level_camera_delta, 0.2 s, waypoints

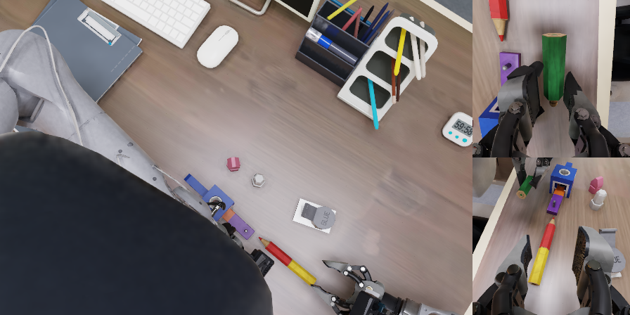R 160 849 -74, -85 25 46, 44 -11 89, 45. L -22 905 -34, 30 93 -21, -61 2 -79, 20. Camera 967, 0 98 18, 100 0 0

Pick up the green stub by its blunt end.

R492488517510493492501 L500468515495494491480
